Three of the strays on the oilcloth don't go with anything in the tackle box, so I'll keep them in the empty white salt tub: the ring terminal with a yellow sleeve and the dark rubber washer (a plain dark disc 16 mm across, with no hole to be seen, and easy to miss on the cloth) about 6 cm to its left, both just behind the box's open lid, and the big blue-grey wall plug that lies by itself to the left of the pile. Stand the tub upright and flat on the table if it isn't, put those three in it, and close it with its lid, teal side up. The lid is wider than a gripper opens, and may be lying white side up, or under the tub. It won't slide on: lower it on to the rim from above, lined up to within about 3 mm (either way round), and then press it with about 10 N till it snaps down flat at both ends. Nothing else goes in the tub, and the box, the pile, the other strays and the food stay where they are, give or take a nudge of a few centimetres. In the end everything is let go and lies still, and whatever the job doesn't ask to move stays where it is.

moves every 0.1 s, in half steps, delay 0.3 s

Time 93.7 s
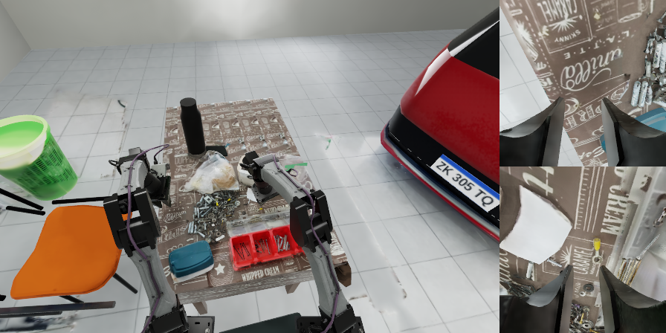C548 R520705384525595519538508408025 L422701373524595522597476498036

R500496503 L495470425496498481500
R500498503 L496470424498496480506
R500498503 L502470417500494476506
R500498503 L503470406499492471500
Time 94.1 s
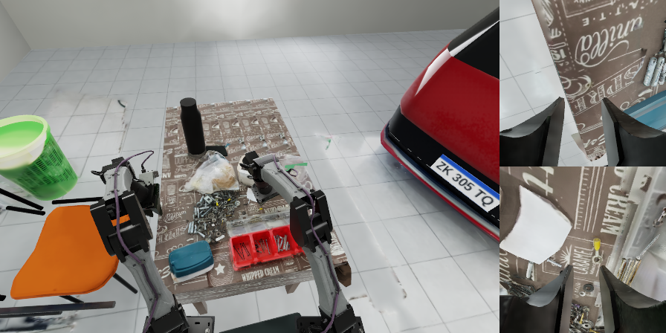C548 R520705384525595519538508408025 L415702363531593520595468503036

R500496503 L500470398502488469500
R500498503 L505470398505486466500
R500498503 L514470403507486465500
R500498503 L522468408509486464506
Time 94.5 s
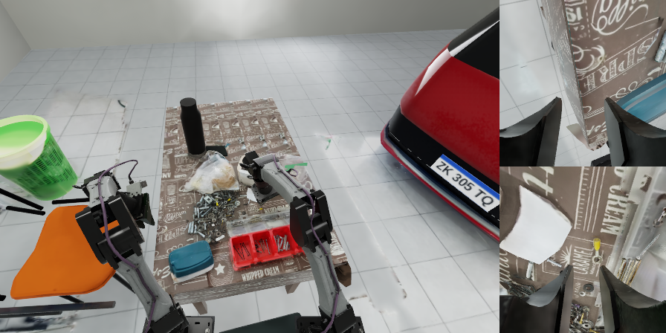C548 R520705384525595519538508408025 L411704352539590520590458509041

R500498503 L526468407509484461506
R500498503 L531466420510486466500
L535464423514482465500
L539462425520478466500
